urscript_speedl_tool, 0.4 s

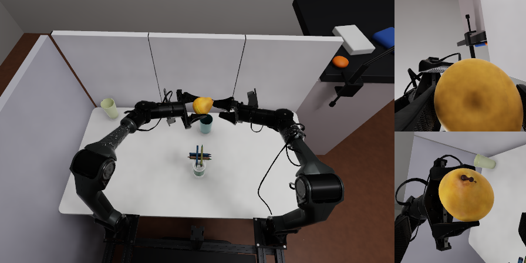R 88 639 483, -90 23 36, 31 93 20, 99. L 17 664 510, 93 26 28, -24 -16 96, 69. Camera 1005, 1 86 52, 100 -1 0

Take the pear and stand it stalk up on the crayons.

speedl(in_tool([0.000, 0.000, 0.000, 0.00, 0.00, 0.00]), a=5) # right
rq_move(0) # right
speedl(in_tool([-0.002, 0.002, -0.004, -0.01, -0.02, -0.05]), a=5) # left
rq_move(92) # left
